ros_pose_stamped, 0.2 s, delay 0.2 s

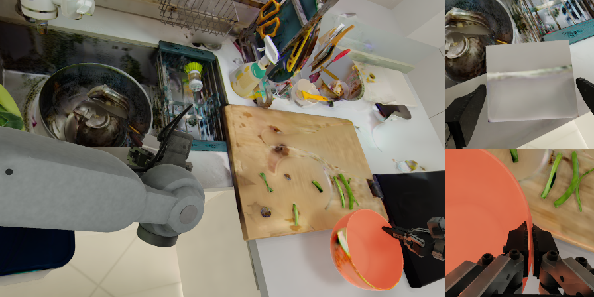R 167 -647 347, 54 17 -82, 29 -96 0, 7. L 419 -41 283, 53 -27 -81, -35 -93 8, 83. Camera 153 199 918, 35 -51 -78, -20 -86 47
right_pose: {position: {x: 0.1667, y: -0.6473, z: 0.3474}, orientation: {x: -0.944, y: -0.141, z: -0.295, w: 0.044}}
right_gripper: {position: 0.0067}
left_pose: {position: {x: 0.4191, y: -0.0408, z: 0.2825}, orientation: {x: 0.937, y: -0.154, z: 0.298, w: 0.094}}
left_gripper: {position: 0.0832}

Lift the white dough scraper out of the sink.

right_pose: {position: {x: 0.2560, y: -0.5631, z: 0.3522}, orientation: {x: -0.918, y: -0.259, z: -0.288, w: 0.081}}
right_gripper: {position: 0.0000}
left_pose: {position: {x: 0.4193, y: -0.0156, z: 0.3103}, orientation: {x: 0.891, y: -0.265, z: 0.332, w: 0.163}}
left_gripper: {position: 0.0665}
